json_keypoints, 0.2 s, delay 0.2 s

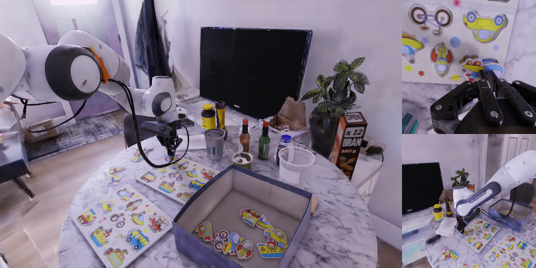R 701 260 42, -2 2 -100, -16 99 2, 12. Camera 147 -421 599, 66 58 -48, 64 -77 -6
{"arm": {"points": [703.4, 257.0, 161.6, 703.5, 243.8, 41.3, 698.5, 275.3, 42.0]}}

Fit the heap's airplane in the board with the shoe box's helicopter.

{"arm": {"points": [702.3, 257.5, 161.8, 704.4, 247.5, 41.9, 700.3, 267.1, 41.8]}}
